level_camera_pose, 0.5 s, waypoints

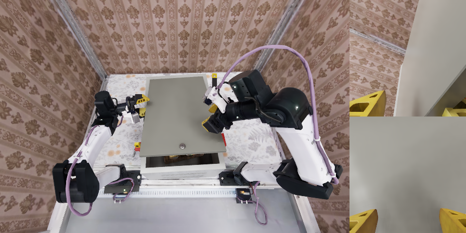R 108 468 266, -59 76 28, 49 6 87, 59. L -139 562 390, 97 4 24, 8 88 -47, 43. Camera 845, -3 87 50, 100 3 0
R527617317441576528549506587059 L465641347597504524508588453043

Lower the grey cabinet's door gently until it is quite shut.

R518617302433574498512514598045 L465641347597504524508588453042
